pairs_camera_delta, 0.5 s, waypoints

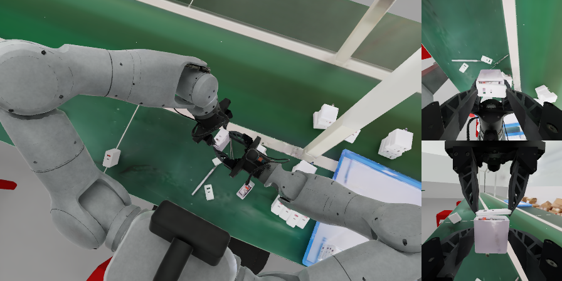R 36 6 883, -79 -53 30, 60 -77 21, 55. L 29 -14 841, 27 43 86, 61 -77 20, 49. Camera 1014, 0 -30 -95

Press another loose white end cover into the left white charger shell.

R: position x=+0 y=+0 z=+0 rotation rx=+0.0 ry=-0.1 rz=+0.0 grip=-40 | L: position x=-2 y=+2 z=+4 rotation rx=-0.2 ry=-0.3 rz=+0.0 grip=-10
